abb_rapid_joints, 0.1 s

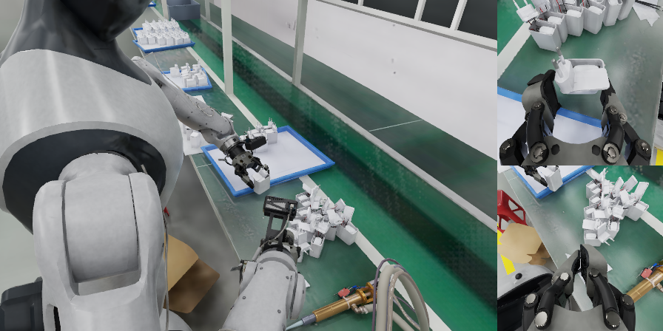R joints -89 -32 59 -127 -47 -9 21, 330 -72 175, 48 76 -44, 83 -56 -5, 0. L joints 39 -30 -7 -67 58 -40 34, 419 268 78, 33 -82 -47, -93 -37 0, 58. Camera 52 -552 768, 30 76 -57, 93 -37 0
T_ROB_R: MoveAbsJ [-88.7,-31.6,59.4,-126.9,-46.8,-8.7,20.9], vmax, fine, tool0;
T_ROB_R: g_MoveTo 0.0;
T_ROB_L: MoveAbsJ [38.8,-30.4,-7.1,-66.9,58.1,-40.3,33.7], vmax, fine, tool0;
T_ROB_L: g_MoveTo 58.1;

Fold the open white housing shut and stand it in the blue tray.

T_ROB_R: MoveAbsJ [-113.3,-17.3,69.8,-132.8,-46.8,9.4,-0.2], vmax, fine, tool0;
T_ROB_L: MoveAbsJ [43.6,-26.4,-9.6,-71.8,43.0,-29.8,25.3], vmax, fine, tool0;
T_ROB_L: g_MoveTo 40.9;
